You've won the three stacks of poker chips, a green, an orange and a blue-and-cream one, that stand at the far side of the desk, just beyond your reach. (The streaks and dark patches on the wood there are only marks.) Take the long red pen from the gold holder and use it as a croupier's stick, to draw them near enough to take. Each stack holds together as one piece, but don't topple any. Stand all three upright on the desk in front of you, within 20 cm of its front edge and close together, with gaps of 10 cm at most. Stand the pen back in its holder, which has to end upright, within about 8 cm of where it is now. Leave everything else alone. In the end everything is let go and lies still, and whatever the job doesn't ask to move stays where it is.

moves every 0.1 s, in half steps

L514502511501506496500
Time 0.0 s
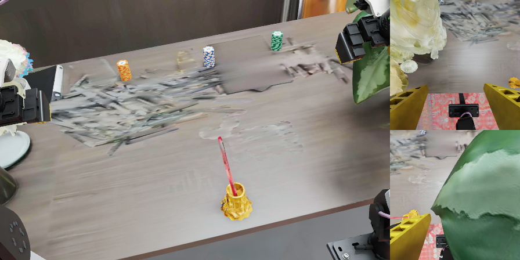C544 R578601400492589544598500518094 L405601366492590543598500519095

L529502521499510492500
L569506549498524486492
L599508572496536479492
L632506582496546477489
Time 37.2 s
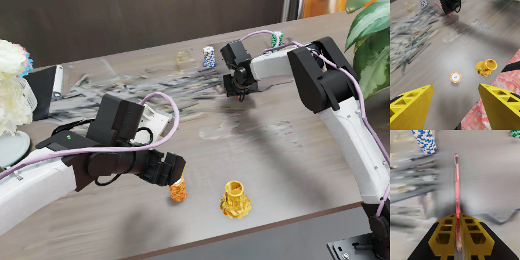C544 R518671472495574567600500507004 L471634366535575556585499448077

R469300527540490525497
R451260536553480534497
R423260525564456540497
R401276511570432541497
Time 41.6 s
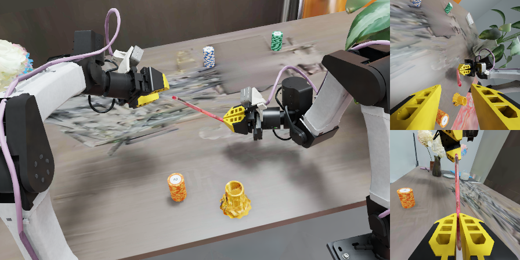C544 R504648409402511516514477596004 L469623411578551537561427470051

L533504510514496492490
L544508504511498496490
L549508500508500499490
L545508500508500501495
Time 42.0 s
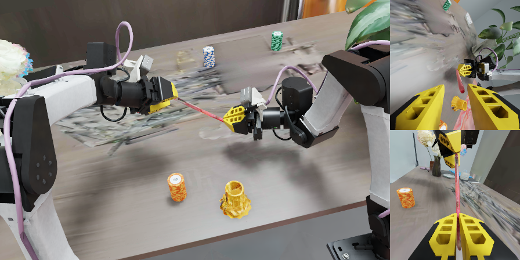C544 R504648409402511517514477596004 L475628410580548536559425470038

L532508502506500503500
L525512498504500503500
L516508501501500504463
L510508500501498504463
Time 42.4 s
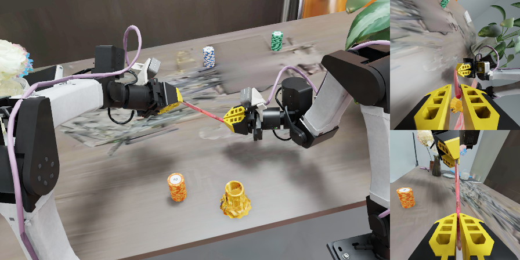C544 R504648409402511517514477596004 L479630409580548535559425469011

L506504501501498504485
L506502501502500502495
L506502501502500502495
L506502499502500502495
R500498498500500500540 L506502499
R500498498500498500540 L506502499
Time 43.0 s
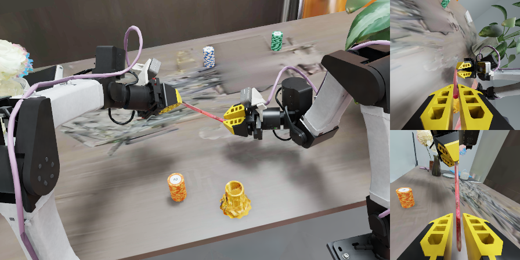C544 R504648409402511517514477596028 L479630409580549536559425469006

R500498500500500500529 L506500501
R500498500500500500505
L497498504
L497498504
